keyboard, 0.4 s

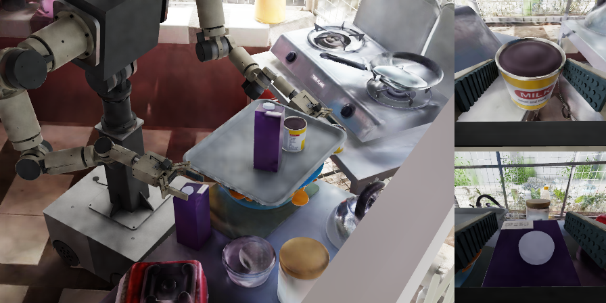R -87 1112 1195, 87 8 -48, -48 1 -88, 75. L 369 1270 1650, 70 42 -58, -64 0 -77, 75. Base. Camera 1326, 0 63 77, 100 0 0

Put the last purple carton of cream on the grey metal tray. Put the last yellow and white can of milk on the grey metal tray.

R> d4 f23 s1 L> d8 f9 s6
